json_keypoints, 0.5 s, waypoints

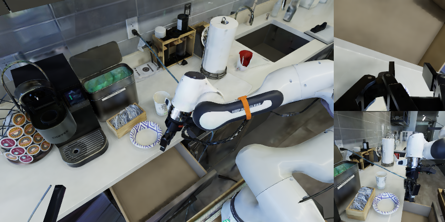R 365 117 273, -6 39 -92, -48 79 37, 45. Camera 5 335 1021, 54 -34 -77, -53 -85 0
{"arm": {"points": [372.2, 69.9, 382.8, 380.4, 91.6, 260.7, 349.2, 142.9, 285.0]}}

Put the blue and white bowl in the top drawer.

{"arm": {"points": [453.0, -24.2, 373.8, 461.3, 30.7, 262.6, 461.2, 79.1, 305.2]}}
